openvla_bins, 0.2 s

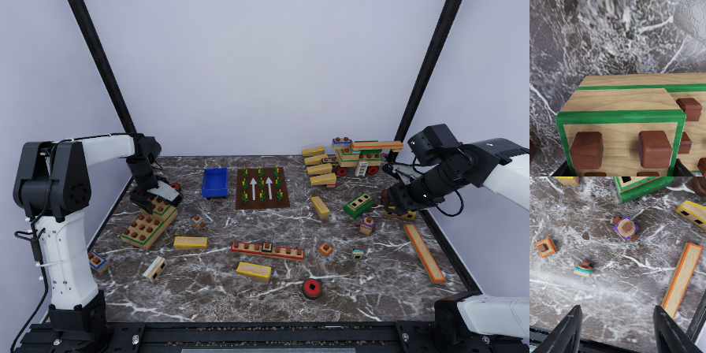R 337 74 617, -10 44 89, 96 -18 20, 51. L -366 96 816, 1 77 64, -36 60 -72, 63. Camera 660, -1 -76 -65

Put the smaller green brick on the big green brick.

117 127 133 124 123 120 176 128 129 128 125 128 128 226
